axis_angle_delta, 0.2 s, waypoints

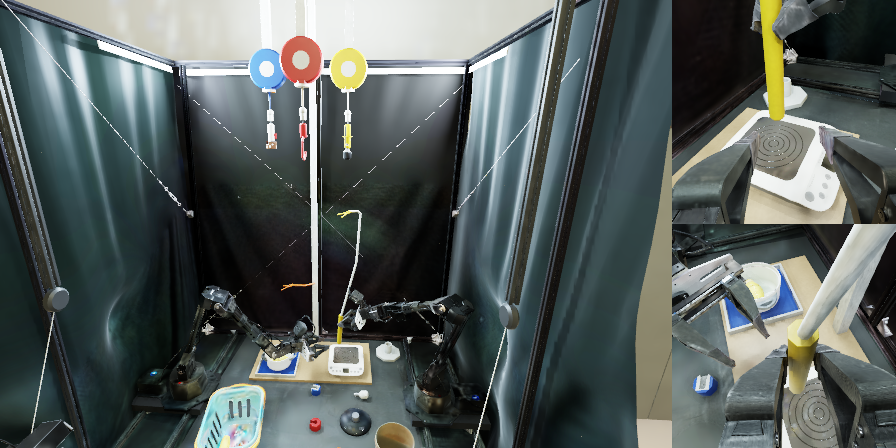R 209 -114 227, 21 88 -42, 97 -24 -3, 18. L 164 -50 157, 49 -86 -10, -87 -50 -1, 46. Camera -999 -168 1026, 96 6 -28, 6 -100 1

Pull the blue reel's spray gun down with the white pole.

right position: 0.0 0.0 0.0; gripper: 0.0
left position: 1.7 -1.9 0.2; rotation: 0.73 -0.44 -0.53 1.0; gripper: 4.6
